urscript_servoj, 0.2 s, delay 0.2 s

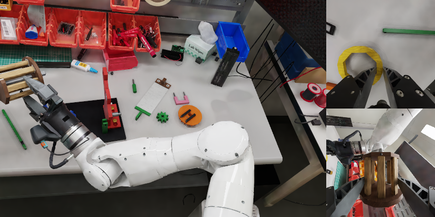R joints 8 -75 -33 -108 22 26 -58, 453 232 267, 54 77 33, -10 -33 94, 70. L joints 146 57 -90 -52 -82 19 -66, 486 463 36, -1 -2 -100, -74 -67 2, 14. Camera -15 -8 858, 60 -15 -79, 0 -98 18
servoj([0.1472, -1.3158, -0.5845, -1.8789, 0.3877, 0.4504, -1.0185]) # right
rq_move(41) # right
servoj([2.5485, 1.0033, -1.5621, -0.9155, -1.4240, 0.3294, -1.1565]) # left
rq_move(213) # left

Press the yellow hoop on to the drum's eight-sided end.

rq_move(165) # right
servoj([2.2877, 0.9092, -1.5111, -1.0965, -1.4349, 0.3378, -1.1713]) # left
rq_move(255) # left
